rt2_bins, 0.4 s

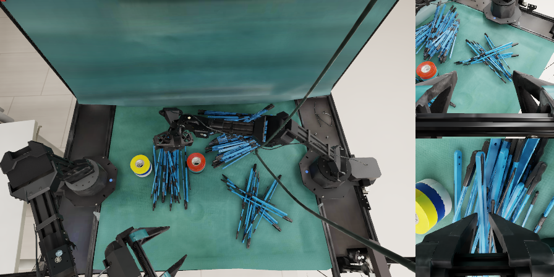R 108 164 57, -11 38 -92, 24 -89 -39, 9. L -258 96 365, 49 -76 -43, -84 -55 1, 70. Camera -287 19 980, 43 -2 -90, -4 -100 0

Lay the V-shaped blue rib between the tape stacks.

0 130 131 119 129 128 129 255 128 128 128 128 128 128 0
